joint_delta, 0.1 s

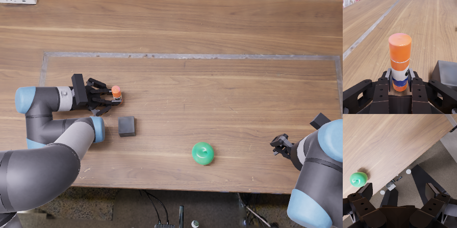R joints -204 -118 117 -90 -89 18, 329 -245 312, 3 1 -100, -67 -74 -2, 85. L joints -174 -53 114 -167 -146 72, 583 240 59, 24 -81 -54, -96 -28 -1, 25. Camera 158 49 1246, 30 0 -95, 2 -100 0

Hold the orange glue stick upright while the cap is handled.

L503510501492491501475
